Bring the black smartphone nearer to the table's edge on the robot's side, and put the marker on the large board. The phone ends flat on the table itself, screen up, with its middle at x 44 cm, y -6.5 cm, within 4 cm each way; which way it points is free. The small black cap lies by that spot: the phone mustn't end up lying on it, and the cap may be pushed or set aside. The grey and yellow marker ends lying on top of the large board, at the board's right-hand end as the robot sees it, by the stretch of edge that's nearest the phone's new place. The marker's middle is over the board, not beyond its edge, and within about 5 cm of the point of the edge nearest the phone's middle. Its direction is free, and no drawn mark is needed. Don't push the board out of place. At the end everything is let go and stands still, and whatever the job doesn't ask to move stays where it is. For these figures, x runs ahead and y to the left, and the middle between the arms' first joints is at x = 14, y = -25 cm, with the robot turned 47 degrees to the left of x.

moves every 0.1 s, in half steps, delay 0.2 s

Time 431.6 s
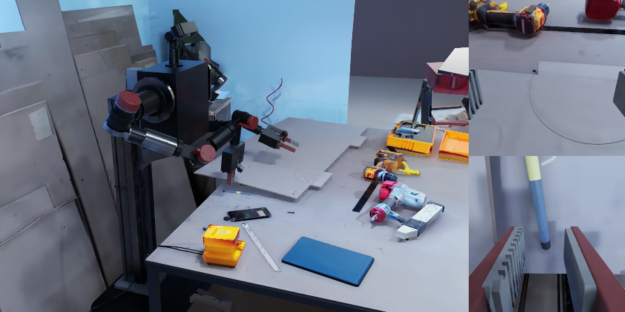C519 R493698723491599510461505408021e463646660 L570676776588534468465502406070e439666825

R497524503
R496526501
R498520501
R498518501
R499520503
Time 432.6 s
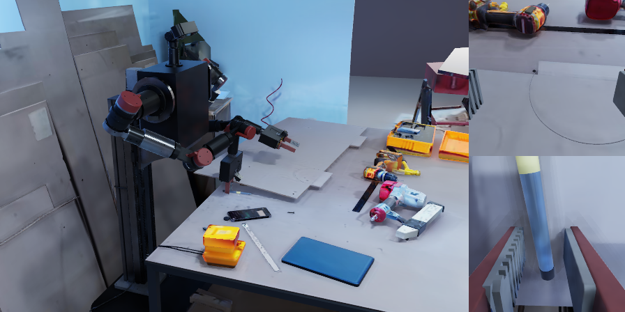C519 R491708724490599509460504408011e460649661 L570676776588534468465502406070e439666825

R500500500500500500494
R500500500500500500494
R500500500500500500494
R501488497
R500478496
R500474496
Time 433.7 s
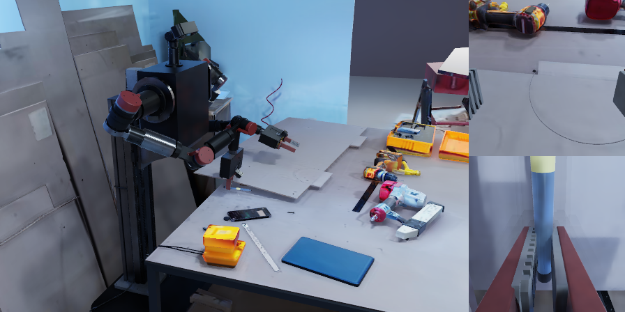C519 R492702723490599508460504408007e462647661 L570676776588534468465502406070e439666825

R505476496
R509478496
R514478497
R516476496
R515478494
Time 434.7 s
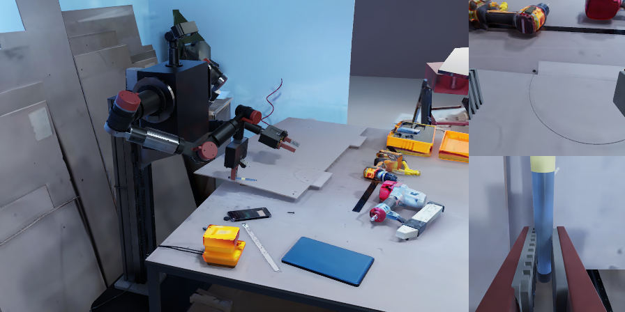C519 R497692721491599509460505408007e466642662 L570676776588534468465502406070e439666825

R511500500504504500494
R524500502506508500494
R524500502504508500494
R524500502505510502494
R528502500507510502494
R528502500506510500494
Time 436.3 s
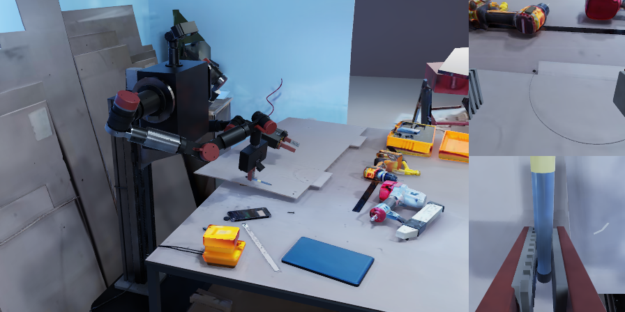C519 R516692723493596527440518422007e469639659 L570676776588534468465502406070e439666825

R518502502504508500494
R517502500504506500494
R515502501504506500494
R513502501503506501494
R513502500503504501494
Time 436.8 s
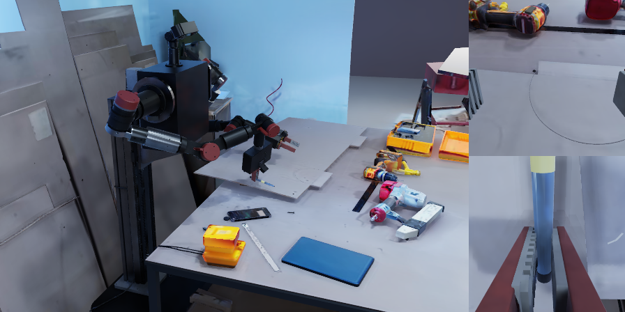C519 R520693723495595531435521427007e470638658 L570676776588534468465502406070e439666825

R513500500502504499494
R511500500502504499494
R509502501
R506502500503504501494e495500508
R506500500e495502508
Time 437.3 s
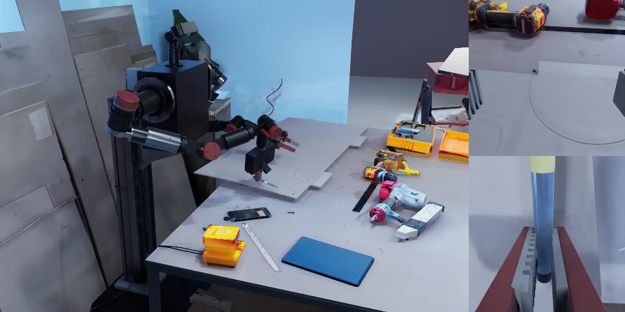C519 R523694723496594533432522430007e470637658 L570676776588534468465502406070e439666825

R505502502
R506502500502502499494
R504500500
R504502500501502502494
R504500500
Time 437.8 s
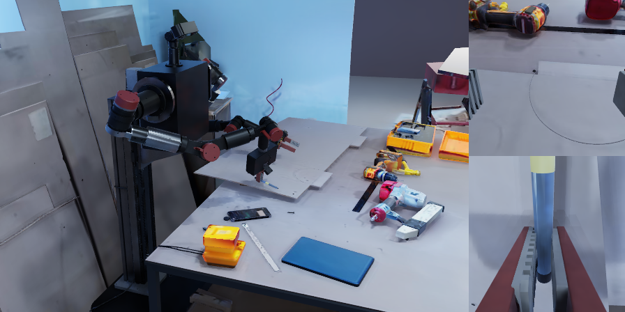C519 R524694723496594535431522432007e470637659 L570676776588534468465502406070e439666825

R504500500502502499494
R504500500
R504502500500502500494
R504502500500504500494
R504500500
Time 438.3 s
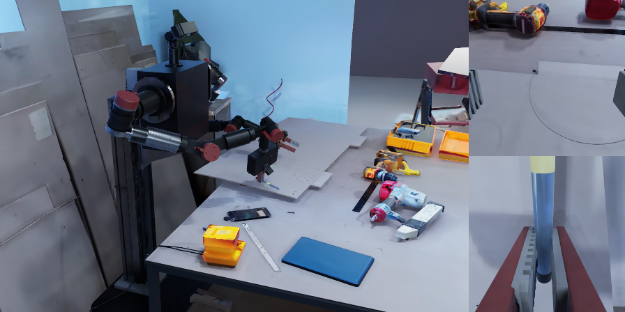C519 R526694723497593536430523433007e470637659 L570676776588534468465502406070e439666825

R504500500503502501494
R504500500
R504502500
hold
hold
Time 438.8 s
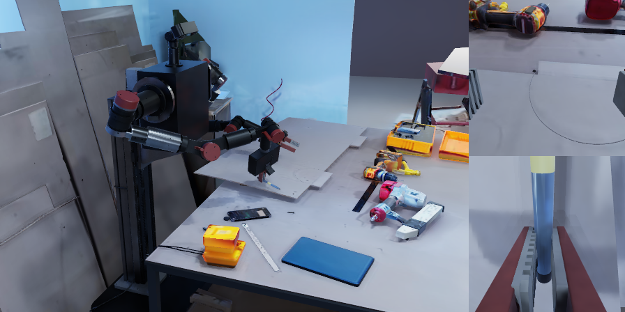C519 R527694723497593537428524435007e471636659 L570676776588534468465502406070e439666825

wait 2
R500506500
R501510502
R501514502
R500514500500502500494
R500508500500502500516
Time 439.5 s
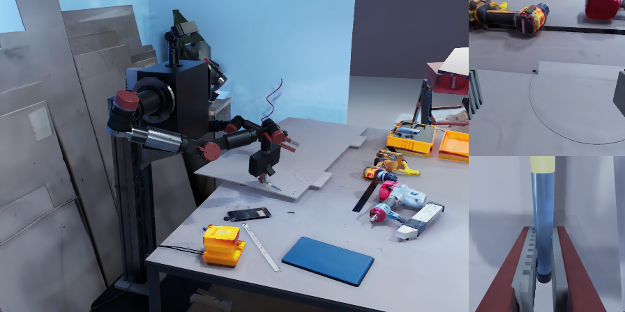C519 R528696723497593537428524435007e471636659 L570676776588534468465502406070e439666825

R500502500500500500516
R500500500500500500510
hold
hold
hold
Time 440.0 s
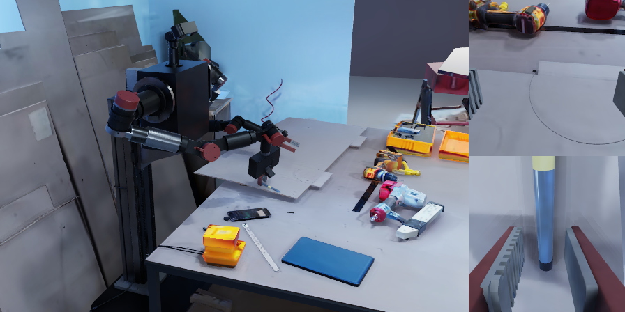C519 R527697724497593537428524435022e470636659 L570676776588534468465502406070e439666825

R499488498
R500476496
R502472495
R500476496
R502478493500500500518
R502476489500500500518
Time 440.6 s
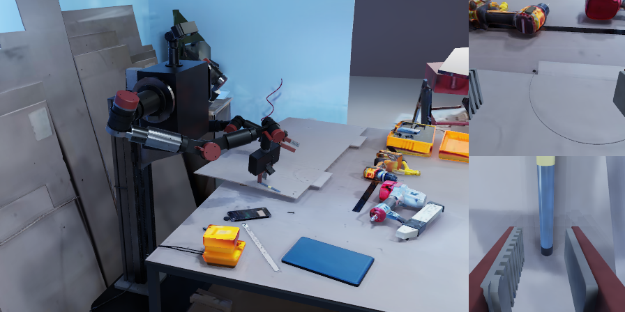C519 R527692723497593537428523435022e471636658 L570676776588534468465502406070e439666825

R501476487500500500509
R500476487
R501476487
R501476487
R502476489e499500503
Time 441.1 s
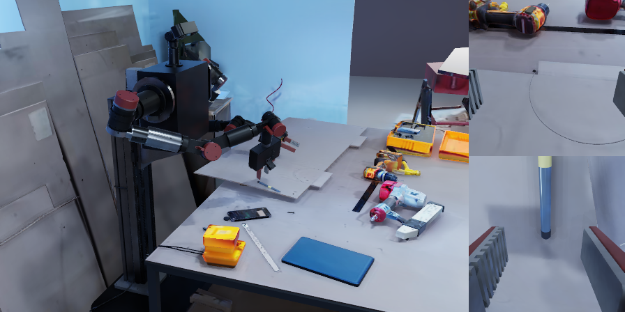C519 R527686719497593537428523435041e472635656 L570676776588534468465502406070e439666825

R502476489e497500503
R500486494
hold
hold
hold
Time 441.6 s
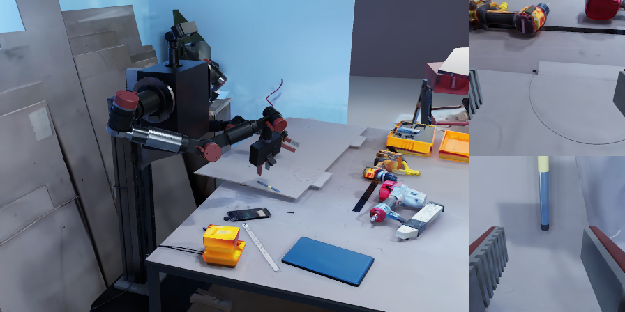C519 R528681717497593537428523435041e473634656 L570676776588534468465502406070e439666825

hold
hold
hold
hold
hold
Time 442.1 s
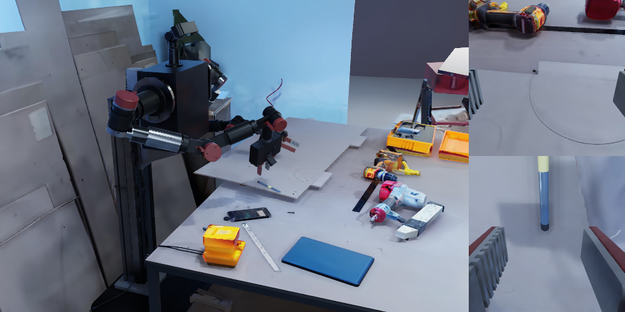C519 R528681717497593537428523435041e473634656 L570676776588534468465502406070e439666825

hold
hold
hold
hold
hold
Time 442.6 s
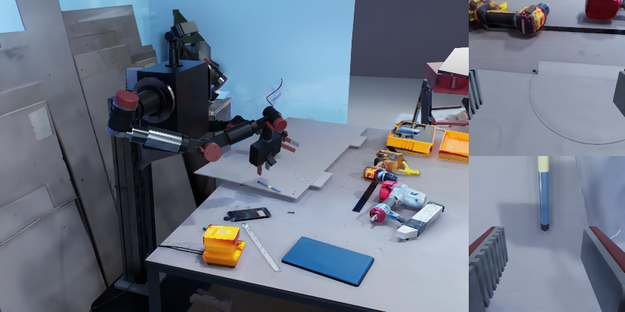C519 R528681717497593537428523435041e473634656 L570676776588534468465502406070e439666825

hold
hold
hold
hold
hold
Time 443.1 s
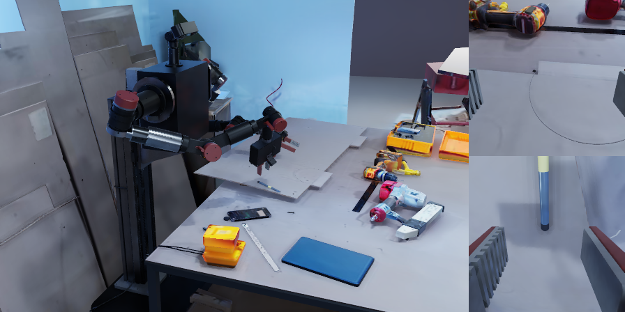C519 R528681717497593537428523435041e473634656 L570676776588534468465502406070e439666825

done
